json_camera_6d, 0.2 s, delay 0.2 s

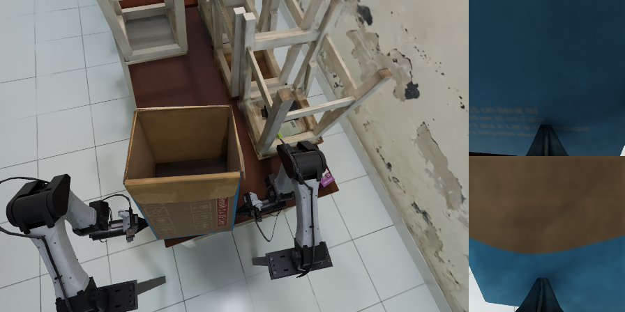R 7 221 963, -95 29 7, -22 -84 50, 0. L -307 246 925, 91 -7 41, 27 85 -46, 0. Camera 1065, 7 -39 -92
{"right": {"position": [0.007, 0.221, 0.963], "rotation": [-0.204, -0.466, -0.861, -0.219, -0.835, 0.504], "gripper": 0.000}, "left": {"position": [-0.307, 0.246, 0.925], "rotation": [0.320, -0.527, -0.787, 0.272, 0.847, -0.457], "gripper": 0.000}}

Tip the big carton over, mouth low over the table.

{"right": {"position": [0.004, 0.210, 0.888], "rotation": [-0.093, -0.641, -0.762, -0.240, -0.729, 0.642], "gripper": 0.000}, "left": {"position": [-0.278, 0.249, 0.856], "rotation": [0.161, -0.672, -0.723, 0.266, 0.735, -0.624], "gripper": 0.000}}
